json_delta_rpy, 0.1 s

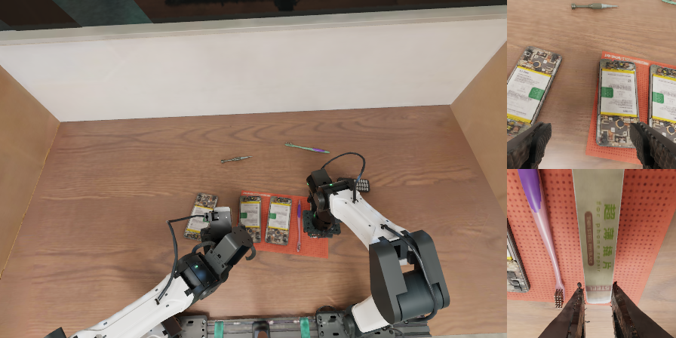R 250 -175 44, -12 8 -99, -9 -99 -7, 18. L 253 86 128, 72 -5 -69, 1 -100 9, 60. Camera 35 3 873, 48 0 -88, -3 -100 -2

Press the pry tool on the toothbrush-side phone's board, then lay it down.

{"right": {"position": {"x": -3.0, "y": -0.2, "z": -7.0}, "rotation": {"roll": -0.3, "pitch": 1.8, "yaw": 0.0}, "grip": 0.00}, "left": {"position": {"x": 0.0, "y": -0.3, "z": 0.1}}}
